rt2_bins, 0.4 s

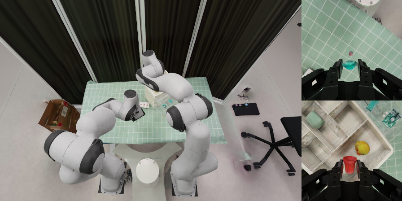R 610 -13 243, 2 -11 -99, -99 15 -3, 27. L 347 115 173, 0 0 -100, -59 81 0, 30. Camera -153 -15 1265, 51 1 -86, 3 -100 0

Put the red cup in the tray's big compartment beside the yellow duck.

0 128 127 118 128 128 128 254 128 128 128 128 128 128 254
